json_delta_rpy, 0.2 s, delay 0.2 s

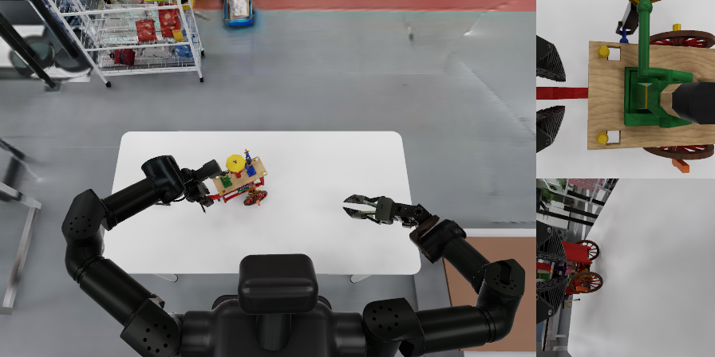R 412 -253 152, 29 82 -49, -96 25 -15, 17. L 459 241 85, 12 -23 -97, -89 -46 0, 28. Camera 29 1 1346, 37 1 -93, 1 -100 -1

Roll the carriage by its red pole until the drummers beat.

{"left": {"position": {"x": 0.2, "y": -1.1, "z": -4.3}, "grip": 0.25}}
